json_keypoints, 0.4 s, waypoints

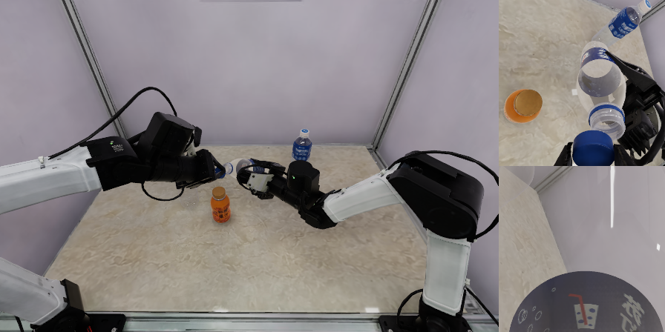R 368 1 181, 70 71 -6, 44 -37 82, 56. L 273 87 255, 59 -53 -61, -17 -82 54, 29. Camera -173 -1 652, 76 1 -65, 1 -100 -1
{"right": {"points": [283.8, -84.7, 187.6, 351.0, 14.7, 149.9, 384.7, -13.4, 211.7]}, "left": {"points": [202.1, 150.0, 328.1, 268.7, 66.7, 268.0, 277.2, 106.7, 241.6]}}

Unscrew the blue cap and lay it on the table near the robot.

{"right": {"points": [282.9, -84.6, 184.3, 353.3, 11.7, 149.0, 382.5, -12.3, 202.3]}, "left": {"points": [198.8, 152.5, 337.5, 268.1, 72.2, 278.3, 275.2, 102.7, 257.2]}}
